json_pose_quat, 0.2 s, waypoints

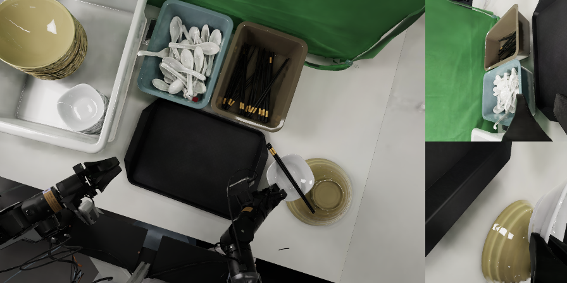R 282 -301 118, 58 -39 -71, 56 -45 70, 4. L 218 113 257, 70 -60 -38, -47 1 -88, 34. Camera 301 -111 966, 7 2 -100, 30 -95 0
{"right": {"position": [0.282, -0.301, 0.118], "rotation": [0.328, 0.831, 0.408, 0.187], "gripper": 0.004}, "left": {"position": [0.218, 0.113, 0.257], "rotation": [0.156, -0.457, 0.693, -0.535], "gripper": 0.034}}

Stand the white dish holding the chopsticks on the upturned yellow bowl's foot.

{"right": {"position": [0.282, -0.341, 0.133], "rotation": [0.338, 0.848, 0.369, 0.175], "gripper": 0.000}, "left": {"position": [0.218, 0.112, 0.257], "gripper": 0.035}}
